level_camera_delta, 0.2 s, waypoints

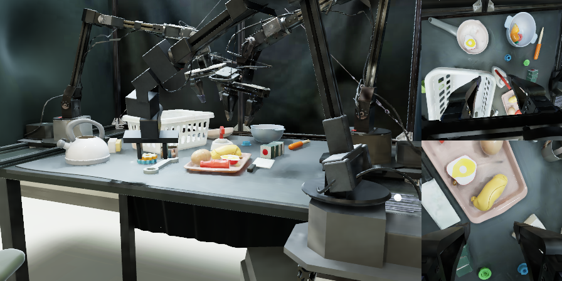R 79 132 1104, -21 98 1, -72 -16 67, 56. L 6 87 1342, 29 95 14, 86 -19 -48, 60. Camera 248, 0 17 98, 100 1 0

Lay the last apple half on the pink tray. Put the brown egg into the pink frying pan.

R475501469500505501501 L496517547512510502501
